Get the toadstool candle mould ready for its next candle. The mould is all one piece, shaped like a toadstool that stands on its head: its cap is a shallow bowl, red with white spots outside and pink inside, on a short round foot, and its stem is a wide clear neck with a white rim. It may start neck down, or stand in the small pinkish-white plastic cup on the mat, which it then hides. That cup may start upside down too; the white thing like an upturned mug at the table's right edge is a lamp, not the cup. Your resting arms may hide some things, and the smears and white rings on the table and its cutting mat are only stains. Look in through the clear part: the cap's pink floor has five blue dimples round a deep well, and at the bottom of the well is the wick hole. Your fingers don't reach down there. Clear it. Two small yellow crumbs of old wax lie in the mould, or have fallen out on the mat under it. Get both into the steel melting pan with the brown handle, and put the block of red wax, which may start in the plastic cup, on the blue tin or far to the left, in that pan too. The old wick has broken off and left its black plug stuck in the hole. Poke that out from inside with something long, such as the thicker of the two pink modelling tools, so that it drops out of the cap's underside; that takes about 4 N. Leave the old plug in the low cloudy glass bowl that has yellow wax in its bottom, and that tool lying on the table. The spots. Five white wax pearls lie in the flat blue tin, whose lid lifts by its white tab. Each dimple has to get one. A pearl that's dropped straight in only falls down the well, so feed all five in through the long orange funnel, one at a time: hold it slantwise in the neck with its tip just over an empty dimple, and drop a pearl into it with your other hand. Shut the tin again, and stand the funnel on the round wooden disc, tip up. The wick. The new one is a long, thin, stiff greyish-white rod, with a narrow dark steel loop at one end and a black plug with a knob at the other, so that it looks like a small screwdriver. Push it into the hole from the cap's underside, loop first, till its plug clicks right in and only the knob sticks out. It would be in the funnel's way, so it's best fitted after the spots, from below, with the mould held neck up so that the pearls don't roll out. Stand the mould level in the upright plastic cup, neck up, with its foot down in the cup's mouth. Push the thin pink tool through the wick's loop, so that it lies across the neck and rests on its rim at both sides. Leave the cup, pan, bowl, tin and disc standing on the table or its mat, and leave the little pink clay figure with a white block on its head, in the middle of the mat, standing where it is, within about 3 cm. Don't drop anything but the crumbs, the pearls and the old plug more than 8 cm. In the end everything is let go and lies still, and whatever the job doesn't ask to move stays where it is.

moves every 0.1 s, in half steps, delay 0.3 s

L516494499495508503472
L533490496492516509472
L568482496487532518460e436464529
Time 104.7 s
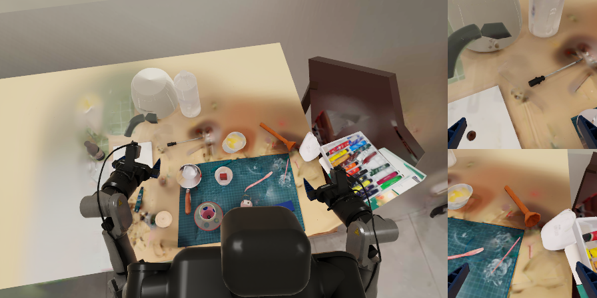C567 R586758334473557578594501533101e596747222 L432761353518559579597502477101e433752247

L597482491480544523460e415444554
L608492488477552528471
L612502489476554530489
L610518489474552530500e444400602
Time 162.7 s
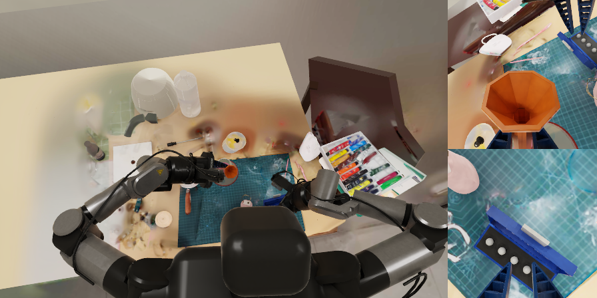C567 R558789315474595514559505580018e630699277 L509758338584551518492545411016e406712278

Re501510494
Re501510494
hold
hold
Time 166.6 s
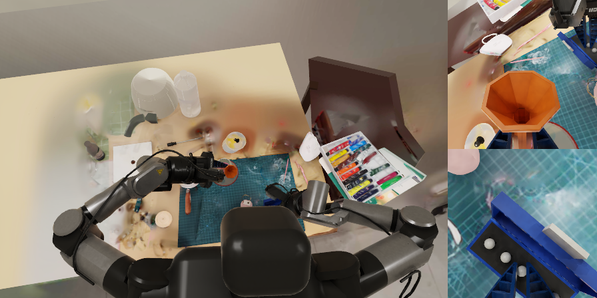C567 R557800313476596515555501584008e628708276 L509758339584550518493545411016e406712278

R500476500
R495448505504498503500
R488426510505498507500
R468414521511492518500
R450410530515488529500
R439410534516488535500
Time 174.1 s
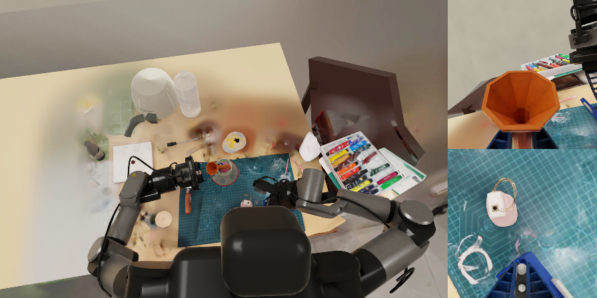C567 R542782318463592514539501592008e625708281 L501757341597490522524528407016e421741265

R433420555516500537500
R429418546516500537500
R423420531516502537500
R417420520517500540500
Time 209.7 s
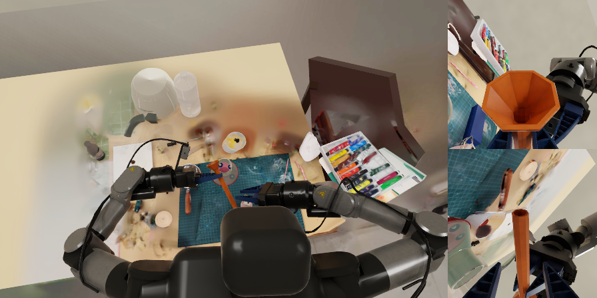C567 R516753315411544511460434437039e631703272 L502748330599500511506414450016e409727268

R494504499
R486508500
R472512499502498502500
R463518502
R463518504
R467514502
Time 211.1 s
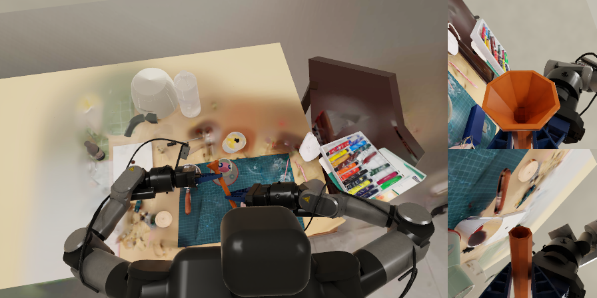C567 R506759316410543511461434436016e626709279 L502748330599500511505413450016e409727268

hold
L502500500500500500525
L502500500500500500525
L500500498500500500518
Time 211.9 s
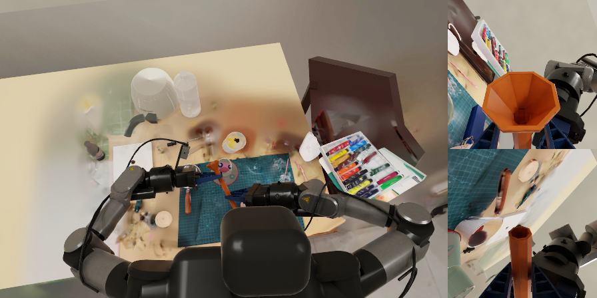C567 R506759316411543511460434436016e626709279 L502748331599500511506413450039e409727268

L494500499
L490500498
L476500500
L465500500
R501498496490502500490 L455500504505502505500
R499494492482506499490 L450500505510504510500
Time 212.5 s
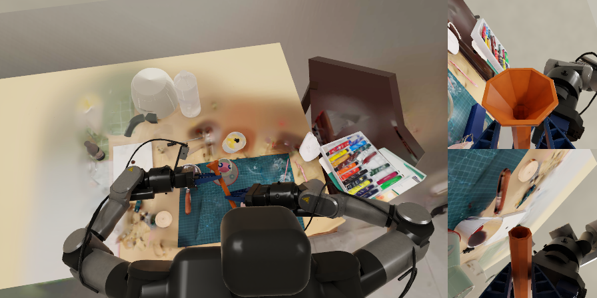C567 R506759316410543511460434436016e626709279 L501748330599500511505413450039e408726267

R495490485466510498490 L449498515518506515500
R492488478452512498490 L452498520521508518500
R483490479446512497490 L459498527527510521500
R475492479444514496490 L465500528530512524500
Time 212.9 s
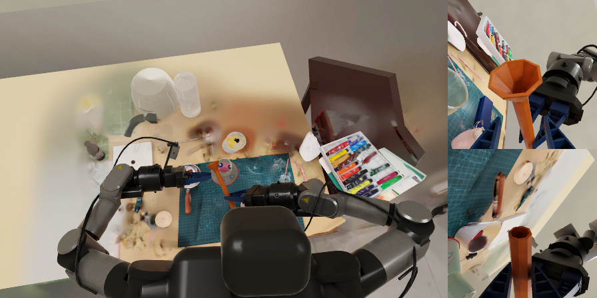C567 R505758314411544509458427446016e625708281 L491749330600504509508417446039e406723268

R465492482441514498490 L470500531532512524500
R460494483444514496490e470516531 L476504530530512524500
R453498488444516496490e462522532 L484506532530512526500
R445496488443516498490 L488506532530512526500
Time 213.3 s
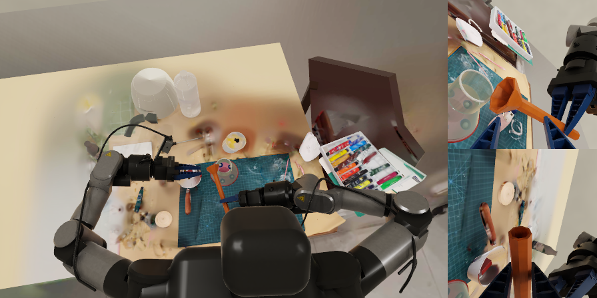C567 R501756309412547499453413487016e622704287 L483749335598519503515431429039e406717273

R439502487441514498490 L493506531532512524500
R435502489441514498490 L498508532532512524500
R429506490441514498490 L507508532530512524500
R424508491441514498490 L513508533530512524500
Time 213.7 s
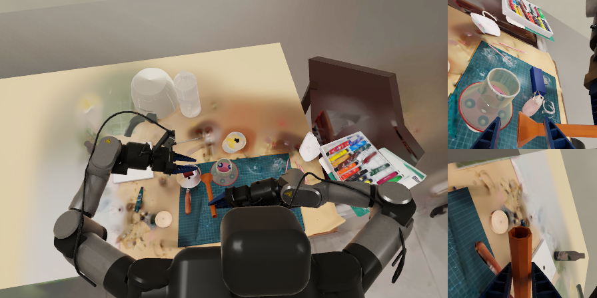C567 R490755306412546488453418532016e614707294 L480751341593537501519453414039e407712280

R418510492441516498490 L521508532530512524500
R414512493441516498490 L527508531530512524500
R405514496441514498490e411556507 L528506525527512521500
R399516498442514496490e405560498 L527504521521510518500
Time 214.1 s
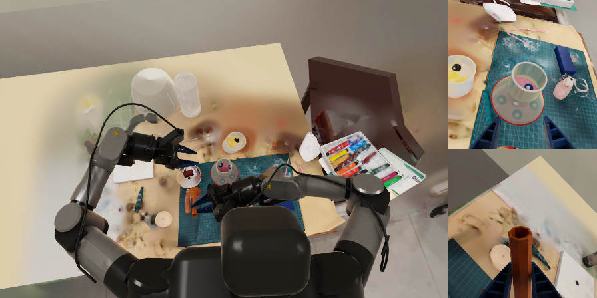C567 R475756303411540479458442570016e600714301 L480754348585553504518477404039e409708284

R398518500445516499490 L522504514514506511500
R402524501449514499490 L515502507509504506500
R433538500466510498490 L508502503
R459544503480506499490 L504498501
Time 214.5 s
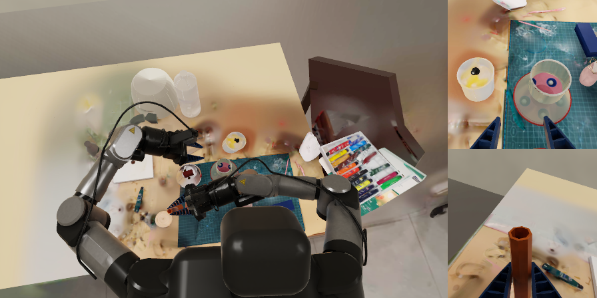C567 R455759302409531473466479592016e582723303 L485755354577563509514497401039e411706287

R483538503490504500490
R495526503
R502514502
R502506502
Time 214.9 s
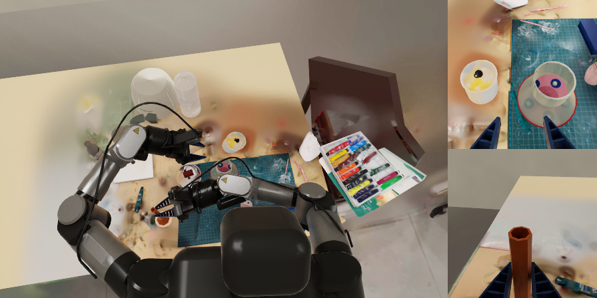C567 R442766302408526472471499596016e568731300 L486755354576564510512500401039e411705288

hold
hold
R499502504
R499506508
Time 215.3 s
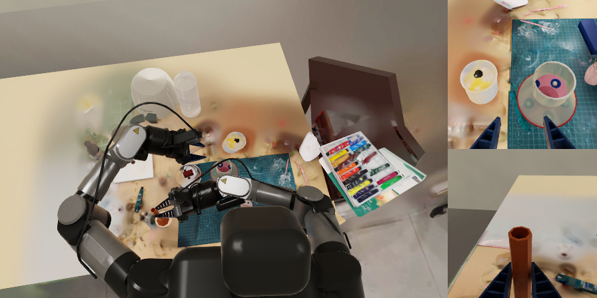C567 R442769302407526473472500596016e567733298 L486755354576564510512500401039e411705288

R499506508
R499508506
R499508504
R500508502
R502510502
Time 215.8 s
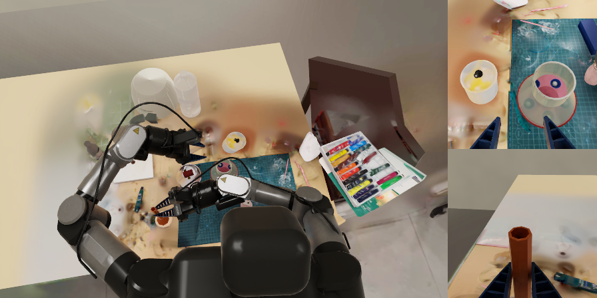C567 R442770303407526473472500596016e566734297 L487755354576564510512500401039e411705288

R500500500
hold
hold
R502502502
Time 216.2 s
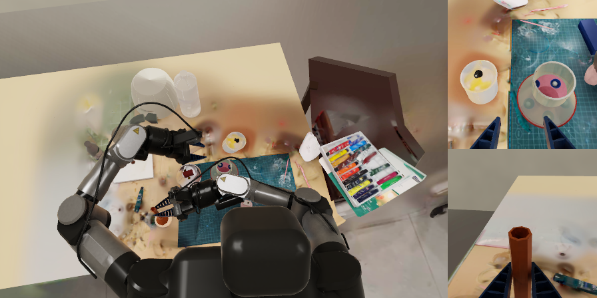C567 R441770304407525473472500596016e565734297 L487755354576564510512500401039e411705288

R502502502
R502502502502500500529
R502502502502500500529
R502502502500500500522
R502500500500500500505
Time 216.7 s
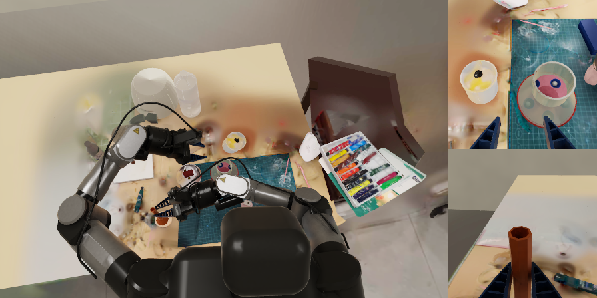C567 R441770303407525473472500596019e565734297 L487755354576564510512500401039e411705288

hold
hold
hold
hold
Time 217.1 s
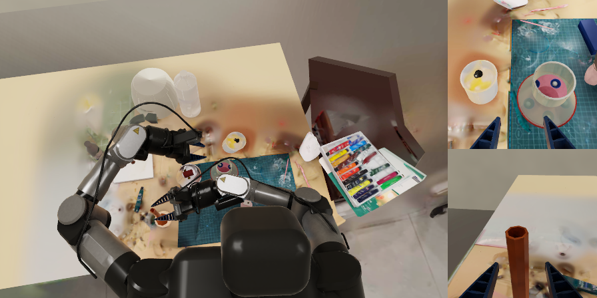C567 R441770303407525473472499596044e565734297 L487755354576564510512500401039e411705288

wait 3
R506500503 L492514509501498506489
R511498504 L485526518504496513489
R523494508 L469548537508492524479
R533490510 L456566553511490532484
R536488512 L449578560512488537492
R537488511 L449580562513486539500
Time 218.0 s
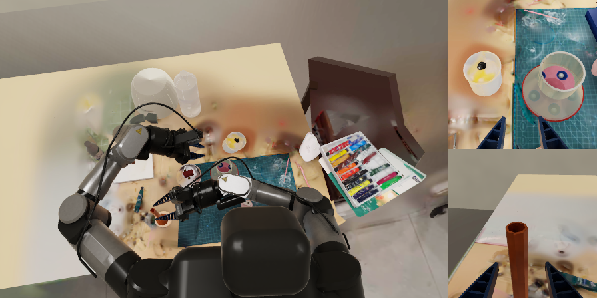C567 R443770304407526473472499596044e567734297 L484760357571570513514504401025e412705289

R527490509 L447582560513488541500
R517494505 L449580560513488541500
R508494501 L449578558512488539500
L452574555512490537500e552532525
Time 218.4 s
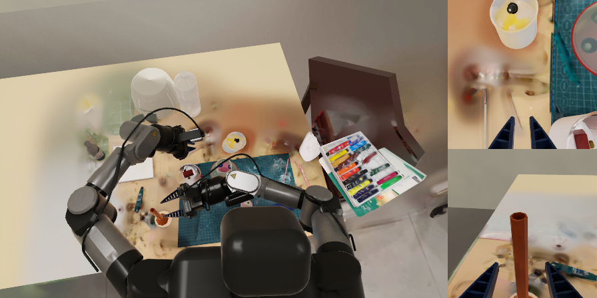C567 R450768306407526473472499596044e573733298 L473776370547585525520518404013e417705294

L464554540510492526500e544528518
L482536523503494515500
L485516514501496508500
L497504506
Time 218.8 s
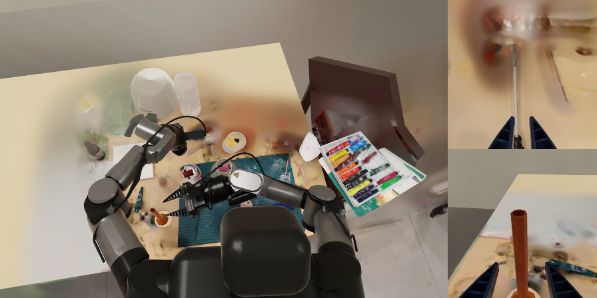C567 R452768307407526473472499596044e575732298 L463792382520591536521532408013e426709299

hold
hold
hold
hold
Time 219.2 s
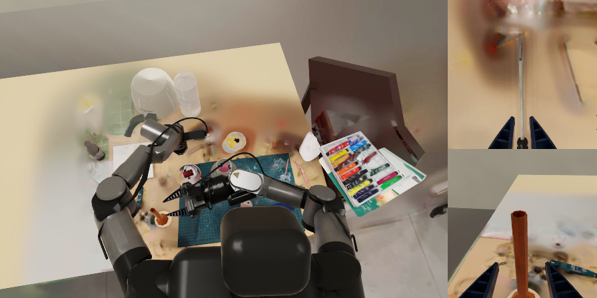C567 R452767307407525473472499596044e575732298 L461795384514592537521534408013e430711300

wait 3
L500504502
L500508502
L502510502
L502508502
L502508500
L502510502
L502512502
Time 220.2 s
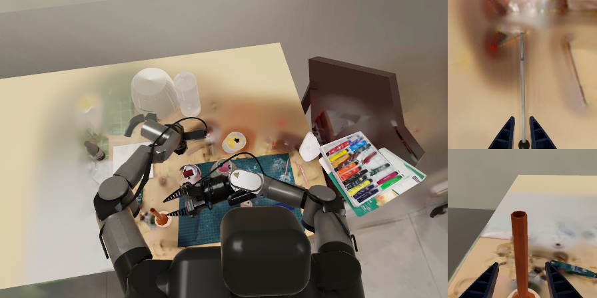C567 R452767307407525473472499596044e575732298 L461796385514592538521534408013e431711301

L500508500
L502508500
L502510502
L504512503
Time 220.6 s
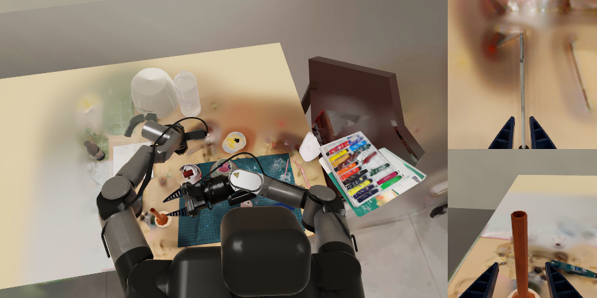C567 R452767307407525473472499596044e575732298 L461798385514592538521534408013e433712301

L502506502
L502506502
L501508504
L503508505
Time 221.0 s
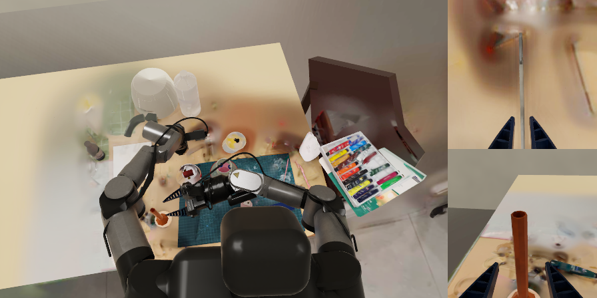C567 R452767307407525473472499596044e575732298 L461800386514592537521534408013e435713302

L504504503
L504504503
L503506505
L503506505
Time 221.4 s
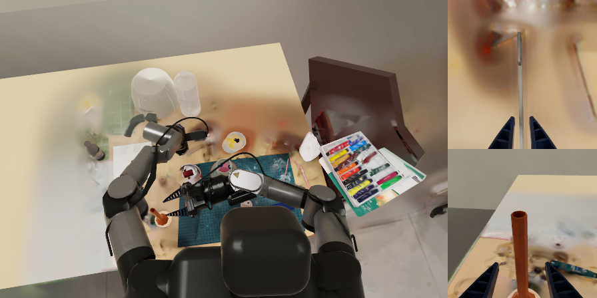C567 R452767307407525473472499596044e575732298 L461802386514592537521534408013e437714302

L505504505
L504508503
L504510501
L504512499
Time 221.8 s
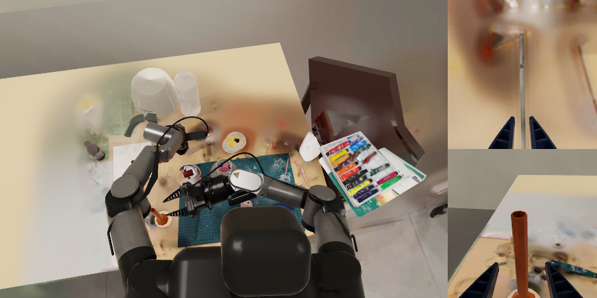C567 R452767307407525473472499596044e575732298 L461803387514592538521534409013e438715302

L500500500500500500500
L500500500
hold
hold
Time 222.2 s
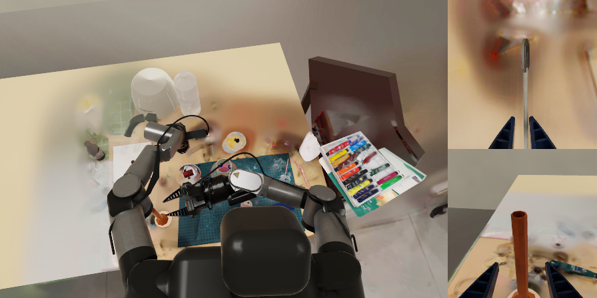C567 R452767307407525473472499596044e575732298 L462802389514591539521535409013e439715303

L502498500500500498487
L502498500500500498487
hold
hold
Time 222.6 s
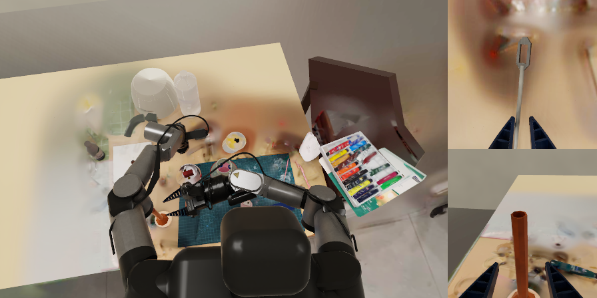C567 R452767307407525473472499596044e575732298 L462803389514591538521535409008e440715303

hold
hold
L500500500500500500514
L500500500500500500506
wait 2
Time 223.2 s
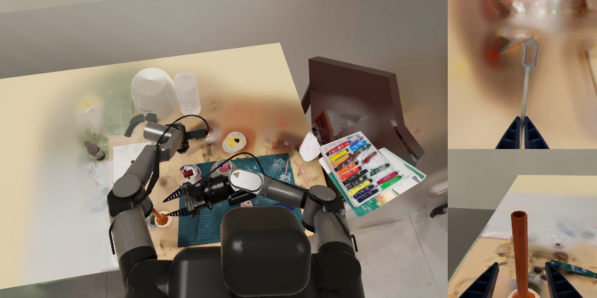C567 R452767307407525473472499596044e575732298 L462802389515591538521535409005e439715303

hold
hold
hold
L496500499
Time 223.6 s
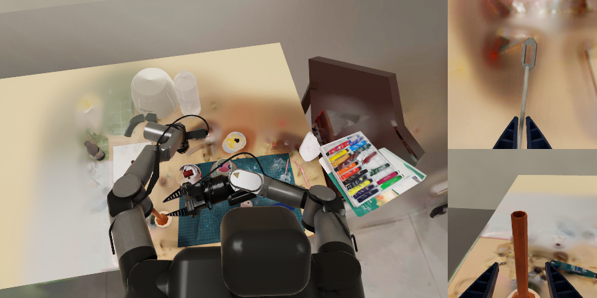C567 R452767307407525473472499596044e575732298 L462802389515591538521535409007e439715303

L492500499
L486500498
L480500497
L476500498
L476500498
L482500497
L486500498
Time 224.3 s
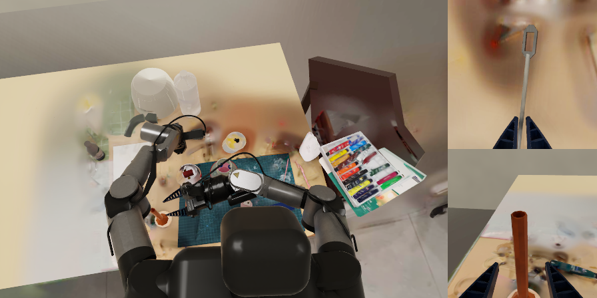C567 R452767307407525473472499596044e575732298 L459802388515591538521535409007e437715302

hold
hold
hold
hold
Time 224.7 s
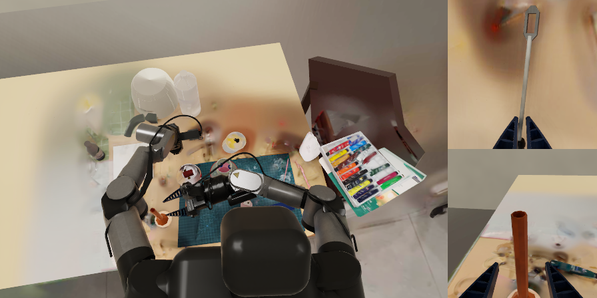C567 R452767307407525473472499596044e575732298 L455802388515591538521535409007e436715301

L500502502
L499504504
L502504502
L504502503
L503504505
L504504503
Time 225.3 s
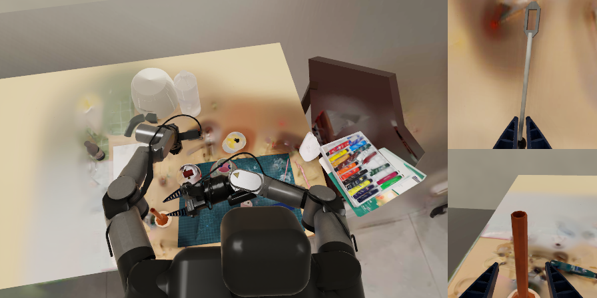C567 R452767307407525473472499596044e575732298 L455803388515591538521535409007e436715302

L500500500
L500500500
hold
hold
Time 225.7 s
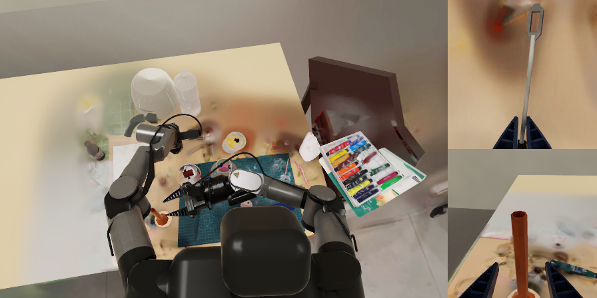C567 R452767307407525473472499596044e575732298 L455803389515591539522535409007e437715302

L500500500500500500494
L500500500500500500494
hold
hold
